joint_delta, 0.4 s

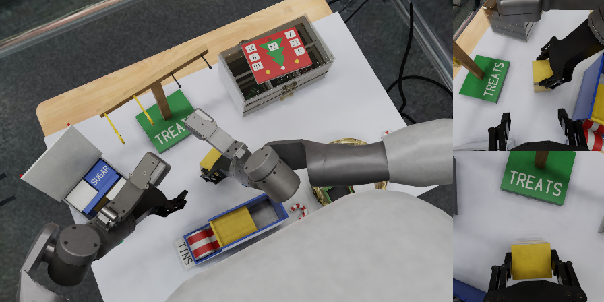R joints 26 35 -78 -99 76 29 -46, 345 -49 87, 45 21 -87, 44 -90 0, 52. L joints -7 51 48 -112 -26 31 -18, 325 58 168, 31 -63 -71, -90 -44 -1, 67. Camera 123 31 1012, 24 -12 -96, -44 -90 0

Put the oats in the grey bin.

R500500500500500500500464 L498500501502501497498501
